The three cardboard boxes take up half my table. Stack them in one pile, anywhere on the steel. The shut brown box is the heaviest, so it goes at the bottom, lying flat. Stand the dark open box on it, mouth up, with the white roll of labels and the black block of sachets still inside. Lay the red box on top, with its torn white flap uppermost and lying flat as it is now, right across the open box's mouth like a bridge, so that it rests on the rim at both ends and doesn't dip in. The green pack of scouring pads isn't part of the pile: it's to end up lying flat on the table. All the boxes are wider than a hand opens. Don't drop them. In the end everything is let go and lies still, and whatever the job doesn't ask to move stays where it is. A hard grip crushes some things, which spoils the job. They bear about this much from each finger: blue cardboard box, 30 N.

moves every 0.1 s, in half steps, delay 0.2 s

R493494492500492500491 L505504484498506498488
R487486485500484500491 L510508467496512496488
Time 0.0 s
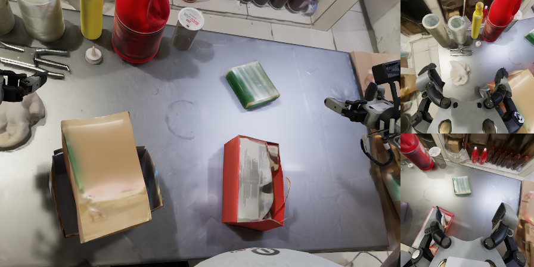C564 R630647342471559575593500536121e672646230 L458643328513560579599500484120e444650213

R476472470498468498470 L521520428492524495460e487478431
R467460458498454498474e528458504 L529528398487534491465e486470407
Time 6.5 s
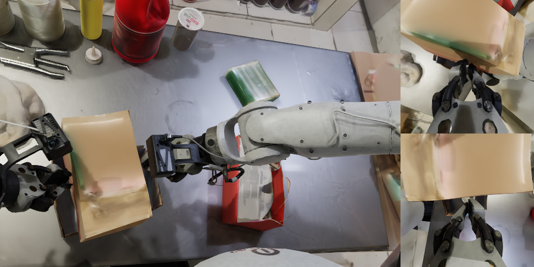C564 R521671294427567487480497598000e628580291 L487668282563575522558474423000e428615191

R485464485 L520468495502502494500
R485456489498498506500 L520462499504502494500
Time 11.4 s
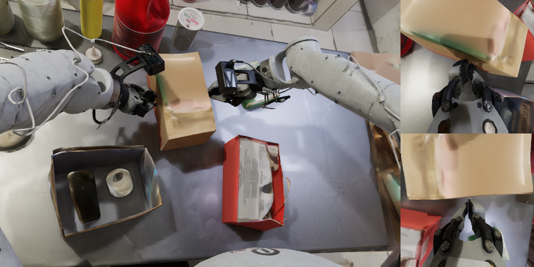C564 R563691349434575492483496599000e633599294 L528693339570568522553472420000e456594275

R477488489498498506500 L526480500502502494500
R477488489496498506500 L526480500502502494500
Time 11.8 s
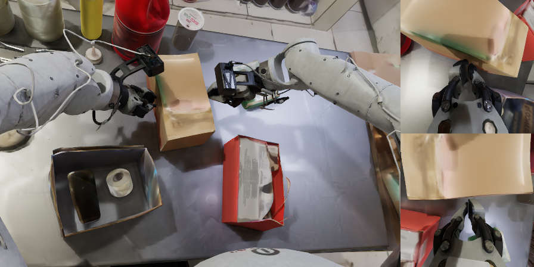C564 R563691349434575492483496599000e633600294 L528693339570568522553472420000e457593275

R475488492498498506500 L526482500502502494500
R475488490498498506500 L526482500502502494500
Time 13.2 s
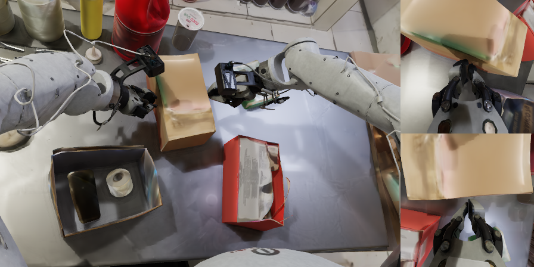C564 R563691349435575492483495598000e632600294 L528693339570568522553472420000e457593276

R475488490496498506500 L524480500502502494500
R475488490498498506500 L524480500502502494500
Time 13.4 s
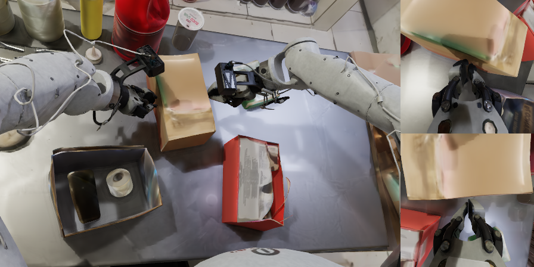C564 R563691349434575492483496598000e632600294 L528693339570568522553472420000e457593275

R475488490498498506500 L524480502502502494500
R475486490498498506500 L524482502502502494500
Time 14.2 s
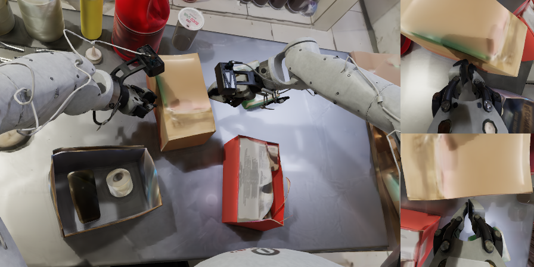C564 R563691349435575493484495599000e632600294 L528693339570568522553472420000e457593275

R475488490499498508500 L524482502502502494500
R475488490498498506500 L524482502502502494500
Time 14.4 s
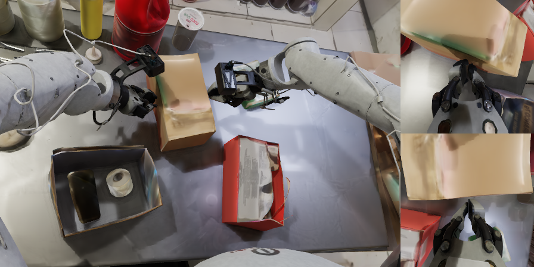C564 R563691349435575492483496599000e633600294 L528693339570568522553472420000e457593275

R475486490496498506500 L524482502502502494500
R475486490496498506500 L524482500502502494500
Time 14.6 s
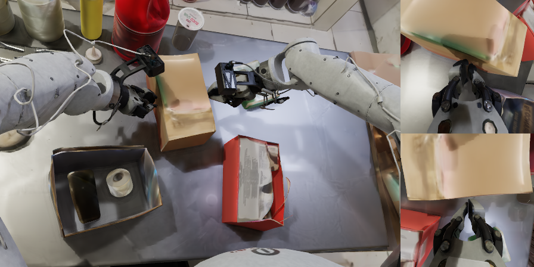C564 R563691349434575493484495599000e633600294 L528693339570568522553472420000e457593275

R475486490498498506500 L524482500502502494500
R475486492498498506500 L524482502502502494500
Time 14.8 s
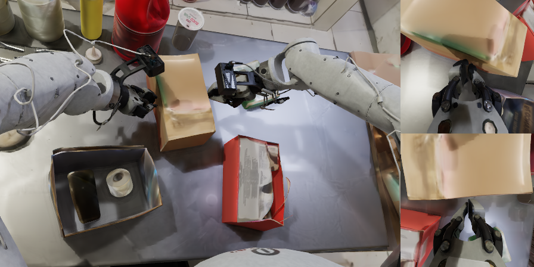C564 R563691349434575492484496599000e633600294 L528693339570568522553472420000e457593275

R475486490498498506500 L524482502502502494500
R475492490499498508500 L524486502502502494500
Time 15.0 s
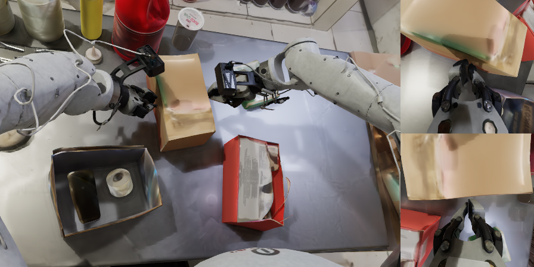C564 R563691349435575493484496599000e633600294 L528693339570568522553472420000e457593275

R473498490497498508500 L524492500502502494500
R473508490496498506500 L524502500502502494500
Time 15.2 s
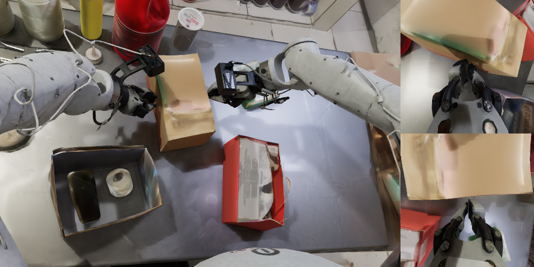C564 R563691349434575493484495599000e633600294 L528693339570568522553472420000e457594276

R473514492498498506500e468500506 L522508503502504494500e529502516
R473510490498498506500e464496506 L522506503500504494500e533498518
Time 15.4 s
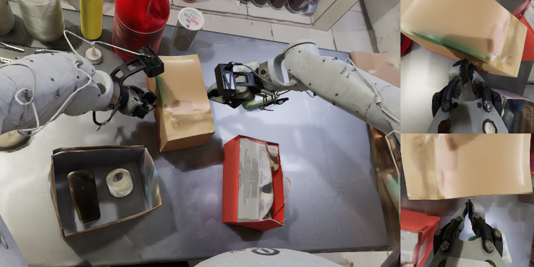C564 R563693349434575492484496599000e632601294 L528694339570568522553472420000e458594276

R475506490 L522502501
R473500492498498506500 L524496504502502494500
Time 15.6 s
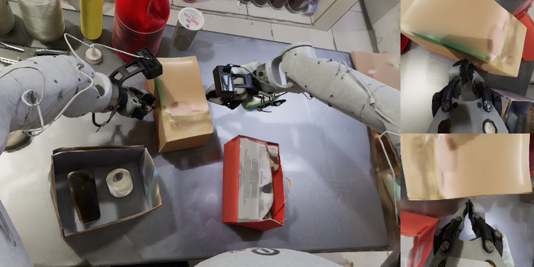C564 R563696348434575492484496599000e629601295 L528697339570568521552471419000e460595277

R473502492498498506500 L524498502502500494500
R475500490496498506500e474496504 L524496498502502494500e525492512
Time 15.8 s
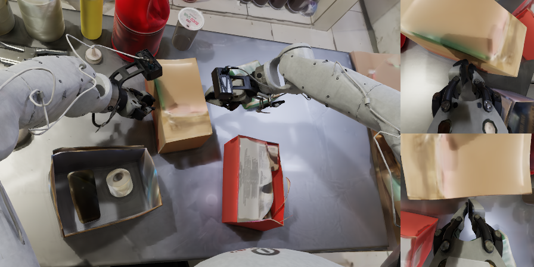C564 R563697349434575493484495599000e628601295 L528698339570568521552472419000e461595278

R471498488496498506500e470492504 L522498499e529490514
R479496487498496504500 L516496495
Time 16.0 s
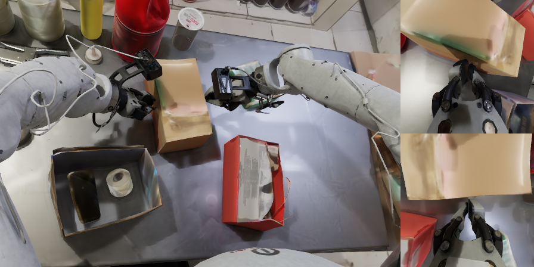C564 R563697349434575493484496599000e627601295 L528698340571567522552471420000e463595279

R485494487498496506500 L511494491
R491494489496498506500 L503492488
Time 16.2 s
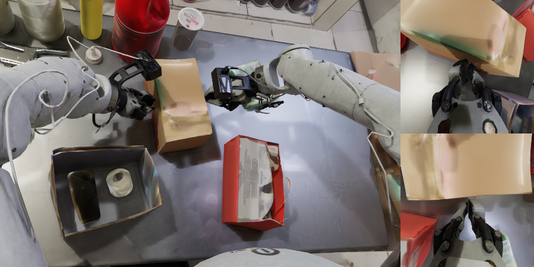C564 R563698349434575493484495599000e626601295 L528699340571567522552472419000e464595279

R501494492e490492501 L497492486e506486502
R506496498e486490501 L495494490e510484503
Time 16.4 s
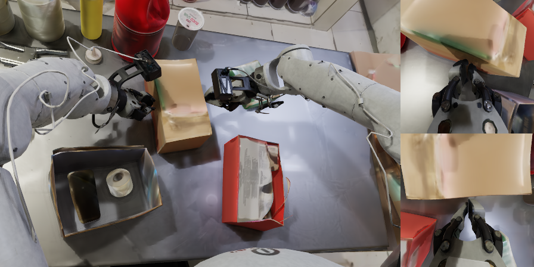C564 R562698348433574492483496598000e625601295 L528699339571567521551472419000e464594279

R510498501 L494498494
R508500503 L494500496
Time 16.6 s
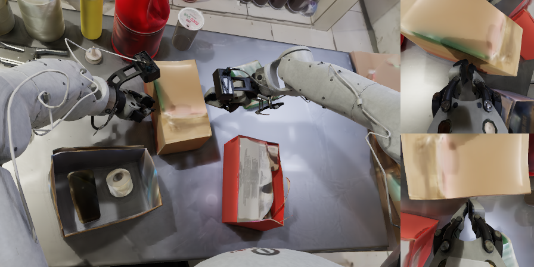C564 R562697348432572491483497599000e624600296 L528698338572566521550471419000e465593279

R504498502
hold
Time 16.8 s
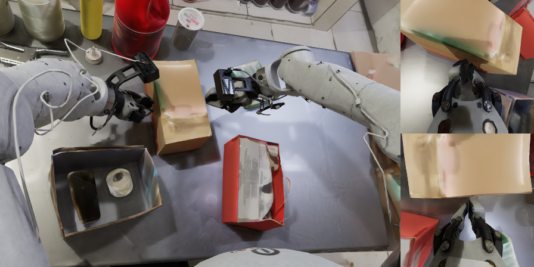C564 R563697348432573491483496599000e624600296 L527698337572566521550471419000e465592280

hold
R504500502
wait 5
R506484502 L496486498
R512470501 L490470495
R530450494 L475448486498504504514
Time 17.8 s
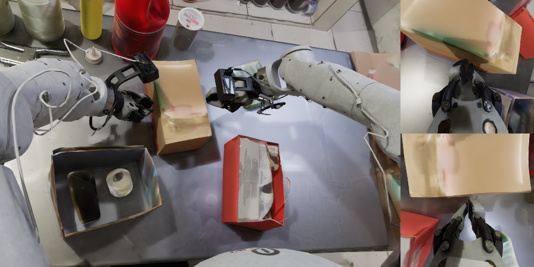C564 R564696348432573491483497599000e624599295 L527697337572566521550471419000e464591279

R543440485 L462436474499508510507
R570444467 L445430458499516518513
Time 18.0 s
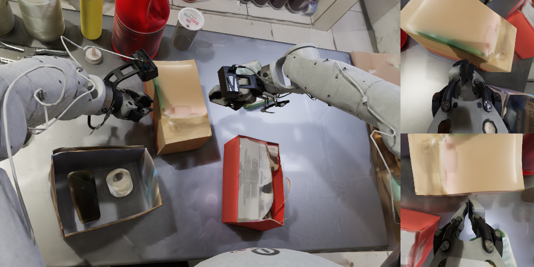C564 R566692347432573491483497598000e627595295 L525693335572567520550470418002e462587277

R585454448e562426466 L434432440496522526508
R602470433e571436459 L427442425496528534521
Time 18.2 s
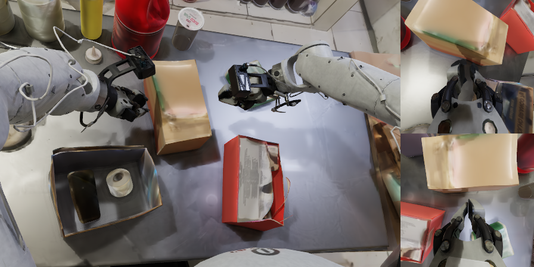C564 R572686345432573491483496598000e632588292 L519686331569571515547473416008e460579274

R608478429 L424450415499534540516
R588488440 L434476418501536542520
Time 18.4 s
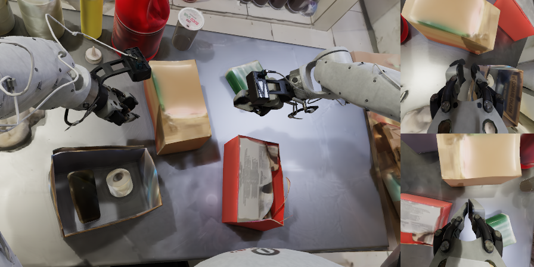C564 R582683338432573491483496598000e639582288 L512680323561579507541477412019e459570270

R563492456 L445496427503538544512e510448471
R529494478 L465514448502530536511e513472489
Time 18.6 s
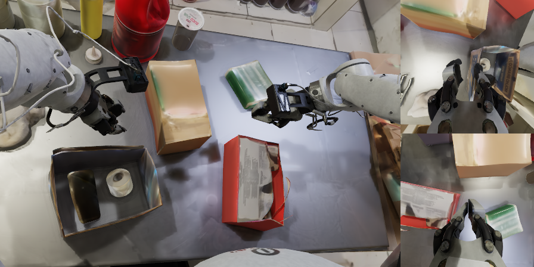C564 R593682332432573491483497598000e646578284 L505678314549587500532482407032e459563266

R507498491 L482516469504522524505
R498498498 L493510486503510512500
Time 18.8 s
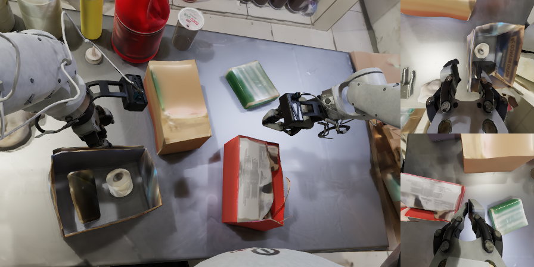C564 R597682329432573491483497599000e649577282 L500679308536593495523486404040e460559264

L498502496
hold
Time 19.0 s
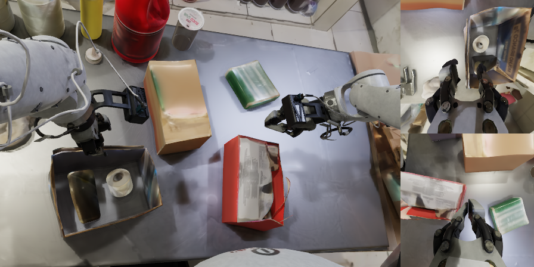C564 R596681329432573491483497599000e650577282 L500680306531595494519488403042e461558264

L498502504
L498502504
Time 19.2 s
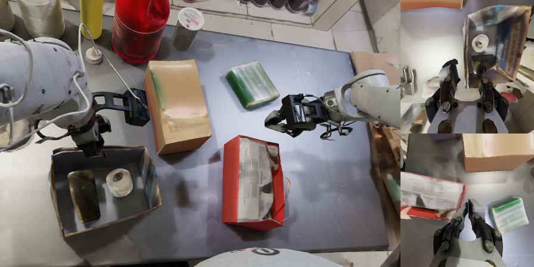C564 R596681329432573491483496599000e650577282 L500680306531595494519488403042e461558264

L498502504
hold
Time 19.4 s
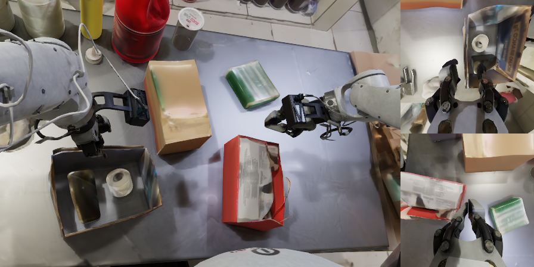C564 R596681329432573491483497599000e650577282 L499680306531595495520488403042e461558264

hold
hold
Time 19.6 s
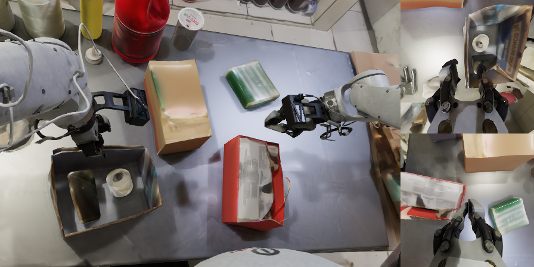C564 R596681329432573491483496599000e650577282 L499680306531595495520488403042e461558264

hold
L500510500
L500522498500502502500
L502538496
L504550494
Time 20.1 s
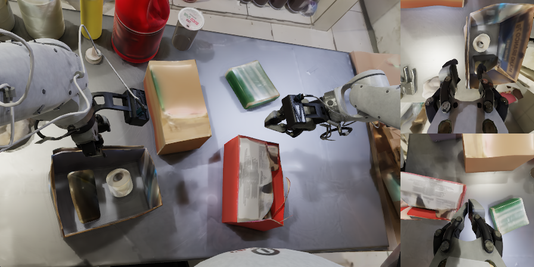C564 R596681329432573491483496599000e650577282 L499682306530595495520489403042e462559265

L501556492
L501556490
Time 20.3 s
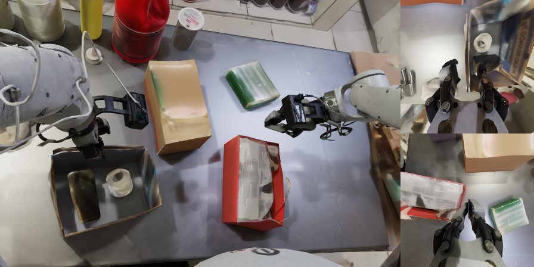C564 R596681329432573491483496599000e650577282 L499687306530595495519489402042e462562267

L501544492498500500492
L504532494498500500492
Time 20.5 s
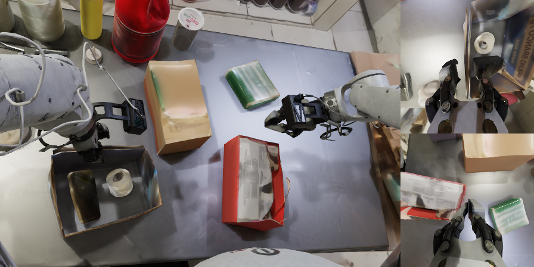C564 R596681329432573491483496599000e650577282 L499693306530595495519489402042e462565269

L504516498500500498484e492516505
L502506500500500498484e490510499
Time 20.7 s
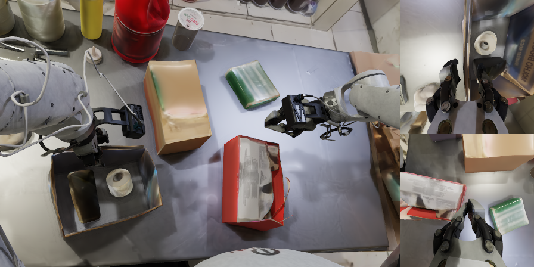C564 R596681329432573491483496599000e650577282 L499696305529595494519488403036e462568271

L500500500500500500484
L500500500500500500485
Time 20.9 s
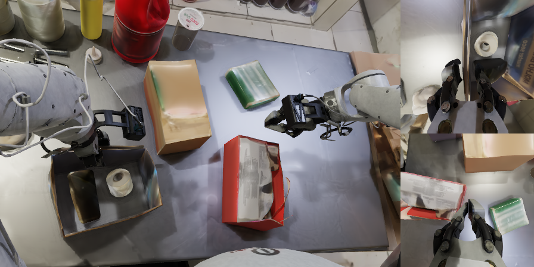C564 R596681329432573491483496599000e650577282 L500697305530595494519488403024e462569271

L500500500500500500487
L500498500500500500491
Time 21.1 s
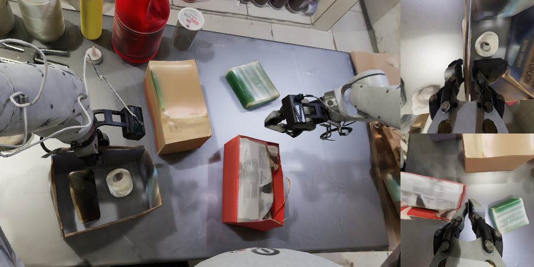C564 R596681329432573491483496599000e650577282 L499697305530595494519488403014e461569271

L500498500500500500495
L500500500500500500495
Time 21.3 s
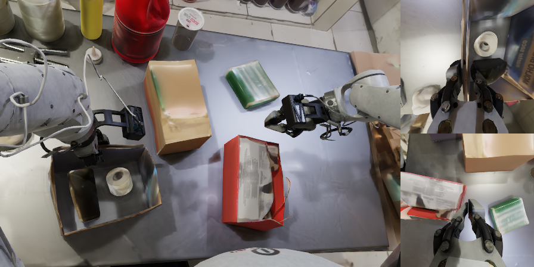C564 R596681329432573491483496599000e650577282 L499697305530595494519488403011e461569271

L500490500500500500495
L500482500
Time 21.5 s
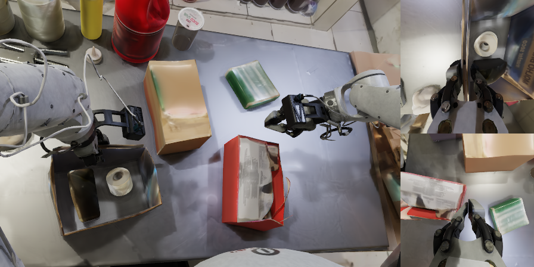C564 R596681329432573491483496599000e650577282 L499697305530595494519488403011e461569271

L498458498500494500490
L496438496498488500490
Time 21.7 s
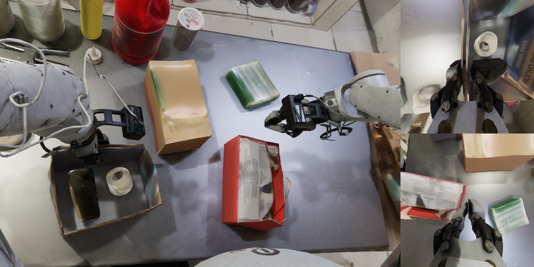C564 R596681329432573491483496599000e650577282 L499695305530595495519489403011e461567270

L492416499500480498490
L488404499500474498490
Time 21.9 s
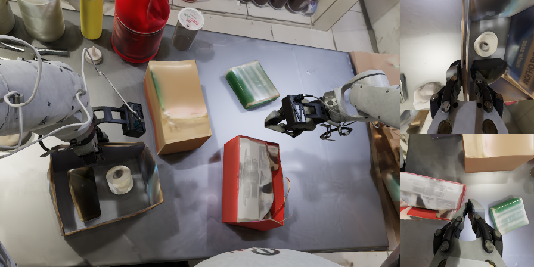C564 R596681329432573491483496599000e650577282 L499690305530595496524488404011e460563267

L490402501500470500490
L492406505502468500490e483446431
